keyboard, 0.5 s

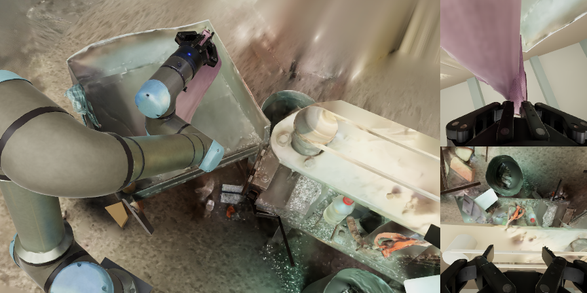R 397 563 118, 23 87 43, -88 0 47, 88. L -34 679 719, 39 21 90, -83 -35 44, 10. Camera 991, 0 88 48, 100 0 0

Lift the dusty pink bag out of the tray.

L> a66 r52 s42 i17 q2 l15 x10
